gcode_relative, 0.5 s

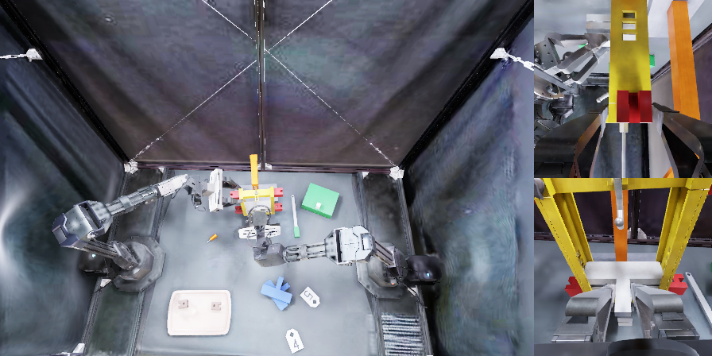R 186 10 92, 90 9 -43, 9 -100 -1, 18. L 217 76 198, 7 -77 -64, 100 9 0, 42. Camera -241 -32 1236, 45 1 -89, 2 -100 0

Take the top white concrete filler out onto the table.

T1 G91 G1 X1.9 Y-1.4 Z6.7 A5.2 B0.6 C-0.2 S0.0
T2 G91 G1 X0.0 Y0.0 Z0.0 A0.0 B0.2 C0.0 S0.5
